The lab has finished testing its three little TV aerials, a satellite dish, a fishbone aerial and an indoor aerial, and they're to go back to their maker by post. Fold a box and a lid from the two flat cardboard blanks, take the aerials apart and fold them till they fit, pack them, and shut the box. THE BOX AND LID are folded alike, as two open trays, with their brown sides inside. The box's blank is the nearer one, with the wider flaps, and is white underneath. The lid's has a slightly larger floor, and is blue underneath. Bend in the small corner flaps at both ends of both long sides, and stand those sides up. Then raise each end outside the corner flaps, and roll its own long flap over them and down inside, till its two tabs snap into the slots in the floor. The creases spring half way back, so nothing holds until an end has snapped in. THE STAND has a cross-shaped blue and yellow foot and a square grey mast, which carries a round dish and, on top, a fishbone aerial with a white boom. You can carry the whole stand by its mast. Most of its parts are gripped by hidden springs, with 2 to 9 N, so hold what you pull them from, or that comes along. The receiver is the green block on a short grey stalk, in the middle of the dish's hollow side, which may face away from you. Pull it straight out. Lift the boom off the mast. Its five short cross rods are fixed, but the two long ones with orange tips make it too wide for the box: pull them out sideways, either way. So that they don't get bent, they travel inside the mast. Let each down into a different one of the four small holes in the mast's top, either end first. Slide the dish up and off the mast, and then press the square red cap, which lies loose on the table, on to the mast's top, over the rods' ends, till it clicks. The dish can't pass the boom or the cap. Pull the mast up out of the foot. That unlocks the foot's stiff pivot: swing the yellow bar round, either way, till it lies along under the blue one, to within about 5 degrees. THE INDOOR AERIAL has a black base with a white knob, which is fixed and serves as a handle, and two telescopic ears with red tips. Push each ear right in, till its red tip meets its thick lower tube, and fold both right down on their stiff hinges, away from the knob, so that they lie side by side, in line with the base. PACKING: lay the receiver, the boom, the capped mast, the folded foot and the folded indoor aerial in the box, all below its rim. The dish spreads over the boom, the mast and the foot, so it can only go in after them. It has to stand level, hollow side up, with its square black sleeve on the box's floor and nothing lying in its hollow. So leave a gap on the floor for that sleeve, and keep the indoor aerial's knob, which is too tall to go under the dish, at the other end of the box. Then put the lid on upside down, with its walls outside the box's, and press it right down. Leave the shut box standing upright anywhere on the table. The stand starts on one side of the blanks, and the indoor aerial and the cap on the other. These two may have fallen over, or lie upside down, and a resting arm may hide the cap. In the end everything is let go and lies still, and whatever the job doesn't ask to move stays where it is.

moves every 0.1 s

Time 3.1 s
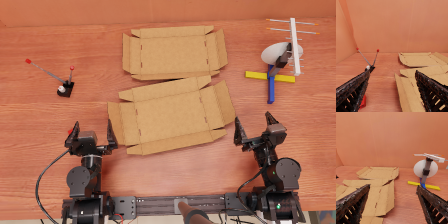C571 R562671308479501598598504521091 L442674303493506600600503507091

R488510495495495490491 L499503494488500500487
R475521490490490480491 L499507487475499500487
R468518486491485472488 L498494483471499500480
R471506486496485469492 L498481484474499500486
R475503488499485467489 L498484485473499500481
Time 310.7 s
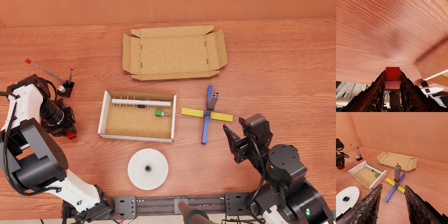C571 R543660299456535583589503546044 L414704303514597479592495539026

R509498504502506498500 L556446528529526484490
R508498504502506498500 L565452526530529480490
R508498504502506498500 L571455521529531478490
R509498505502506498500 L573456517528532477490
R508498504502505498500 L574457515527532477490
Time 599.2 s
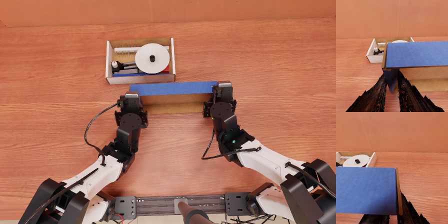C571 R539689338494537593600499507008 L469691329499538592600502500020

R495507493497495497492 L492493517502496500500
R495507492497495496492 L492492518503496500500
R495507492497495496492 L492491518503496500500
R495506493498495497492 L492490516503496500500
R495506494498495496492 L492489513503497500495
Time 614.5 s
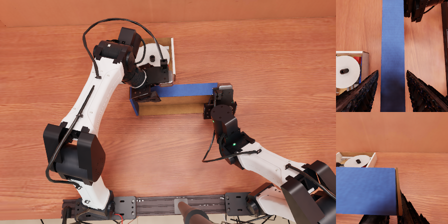C571 R539689337494535593600499507008 L491679330550587498504495400054

R499505498 L500500500500500500490
R499505498 L500500500500500500490
R499505498 L500500500500500500490
R499505498 L500500500500500500490
R499505498 L500500500500500500490
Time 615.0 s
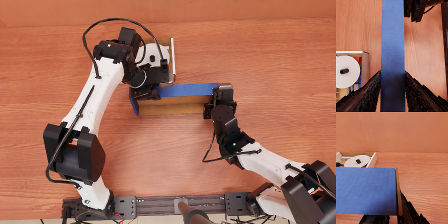C571 R539689337494535593600499507008 L491679330550587498504495400043

R498505498 L500500500500500500495
R498505498 L500500500500500500495
R499505498 L500500500500500500495
R499505498 L500500500500500500505
R499505498
R498505498
R499505498
R499505498
R499505498
R499505498
R499504498499499499514
R498503498
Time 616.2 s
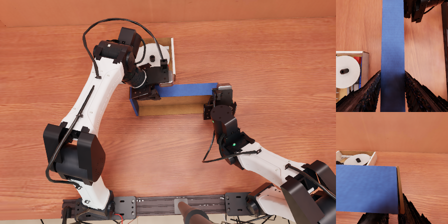C571 R539693335493539592599495510015 L491679330550587498504495400043

R499501498500499501509
R499480507506503508500
R499473509508504510509
R499471510509505511509
R502462489509505512505
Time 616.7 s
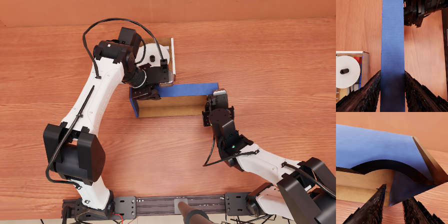C571 R538698332491545589598488515029 L491679330550587498504495400043

R506453468509505512500
R517443469508496513500
R526438482507488515500
R530441493503477513500
R525444495501466511500
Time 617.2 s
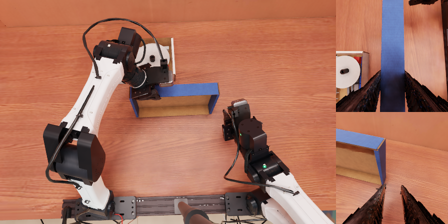C571 R553690318481553583596491528029 L491679330550587498504495400043

R517438496502457511500
R510425497506451511500
R510421496510448510500
R515421499515448508500
R511431510525463505500
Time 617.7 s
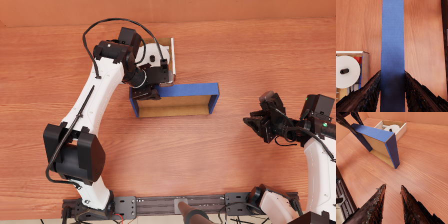C571 R562679310435562544568522570029 L491679330550587498504495400043

R509444521534478499500
R506460516527491497500
R507470512516499498500
R509474511510503499500
R510476511507505500500
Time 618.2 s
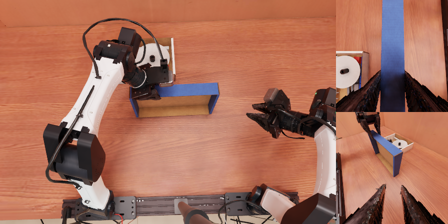C571 R561673312427552544554504584029 L491679330550587498504495400043

R510477511505506500500
R510477511505506500500
R510477511504506500500
R510477511504506501500
R510478511504507501500
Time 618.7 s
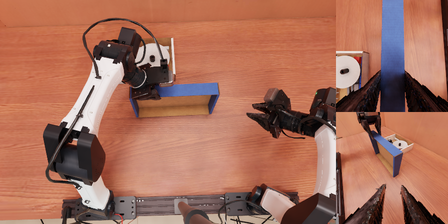C571 R561672312427552544554503584029 L491679330550587498504495400043

R510478511504507501500
R510479510504507501500
R510479510504507501500
R510479510504507501500
R510479510503507501500
R510479510503507501500
R510479510503507500500
R510479510504507500500
R510479510504507500500
R510479510503507501500
R510479509503507501500
R510479510503507500500
R510479510504507500500
R510479510504507500500
R510479510503507500500 L500477500
R510479510503507501500 L499454500
R510479510503507500500 L487440508512499499500
R510479510504507500500 L475444515521497498500
